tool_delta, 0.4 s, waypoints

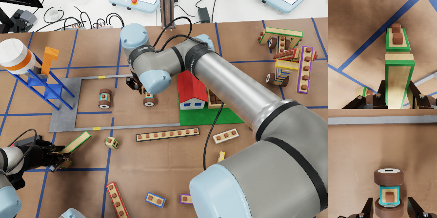R -106 754 419, 0 100 0, 100 0 3, 48. L -398 739 169, 31 90 32, -72 1 69, 31. Camera 828, -5 91 41, 100 5 0

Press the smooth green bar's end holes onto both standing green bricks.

R500500500500500500501 L494501492500500500469
